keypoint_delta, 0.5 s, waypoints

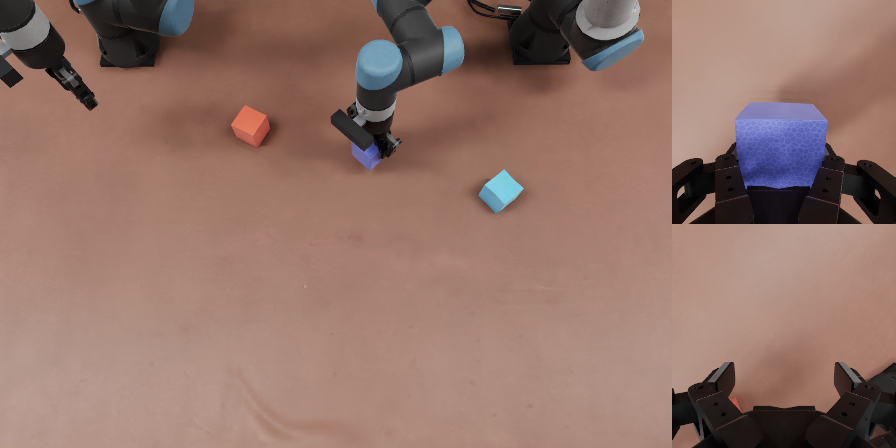R -494 767 539, 0 100 0, -72 0 69, 85. L 65 973 533, 2 100 0, -70 1 71, 50. Camera 1047, -2 94 33, 100 2 0

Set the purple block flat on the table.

R500500500497500503503500497 L516492494527499470470500527
